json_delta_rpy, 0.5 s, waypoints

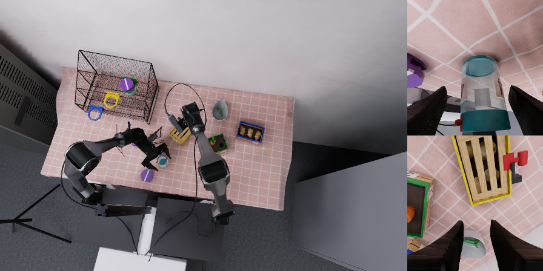R 384 -116 140, 20 -3 -98, 68 72 12, 32. L 185 13 45, -34 -49 -80, 79 -61 4, 77. Camera -6 -209 1212, 29 4 -96, 14 -99 1

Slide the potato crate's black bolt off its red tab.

{"right": {"position": {"x": 1.1, "y": 32.1, "z": -3.5}, "rotation": {"roll": 5.4, "pitch": 2.5, "yaw": -13.7}, "grip": 0.30}, "left": {"position": {"x": 29.3, "y": 38.1, "z": 58.5}, "rotation": {"roll": 4.1, "pitch": -5.2, "yaw": 5.7}}}
